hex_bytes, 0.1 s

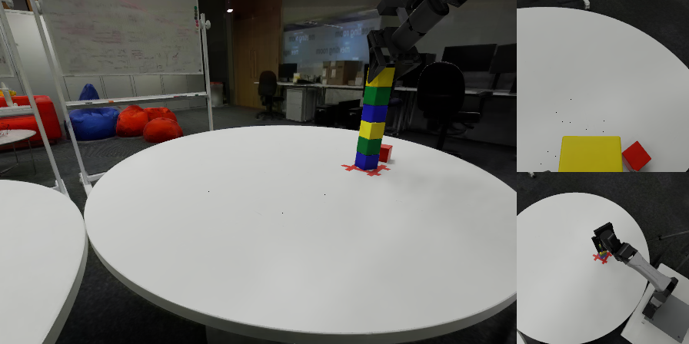R 346 33 747, -22 61 76, 96 -1 29, 74. Camera 303, 0 39 92, 100 1 0

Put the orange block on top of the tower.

7DE7FC7B1800800800003
